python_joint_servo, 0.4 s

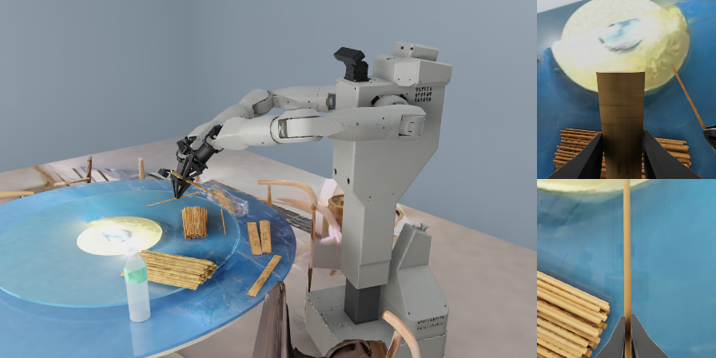R joints -86 -39 104 69 -109 -54 -17, 775 -227 111, 30 11 -95, 33 -94 0, 5. L joints 96 16 -107 -79 139 10 -59, 763 -84 243, 69 -2 -72, -1 -100 2, 30. Torso joints -387. Base. Camera 1005 1731 891, -29 -89 -34, -95 31 0
right.servo_j([-1.506, -0.689, 1.811, 1.203, -1.908, -0.946, -0.288])
right.gripper.move(0.005)
left.servo_j([1.680, 0.272, -1.862, -1.377, 2.434, 0.169, -1.032])
left.gripper.move(0.030)
torso.move(-0.387)
base.move(0.000, 0.000, 0.000)

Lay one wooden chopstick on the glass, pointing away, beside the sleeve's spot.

right.servo_j([-1.418, -0.692, 1.773, 1.154, -1.870, -0.927, -0.299])
right.gripper.move(0.000)
left.servo_j([1.647, 0.240, -1.889, -1.330, 2.435, 0.119, -1.032])
left.gripper.move(0.000)
torso.move(-0.357)
